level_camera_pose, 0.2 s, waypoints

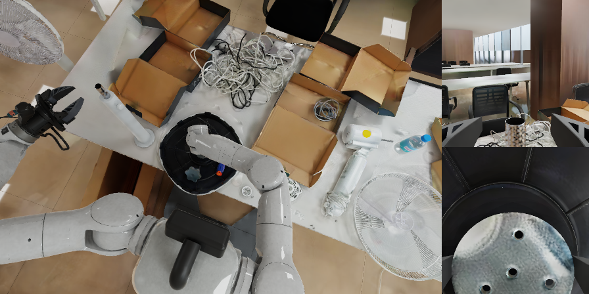R -88 1053 332, -2 99 17, 99 0 11, 84. L -450 615 373, 75 -7 66, 66 0 -75, 60. Camera 1120, 0 95 31, 100 0 0
R478763333498599517599500511084 L387654343575493566566500425060

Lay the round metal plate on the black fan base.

R477765334498598517599500511043 L387654343575493565566500425060
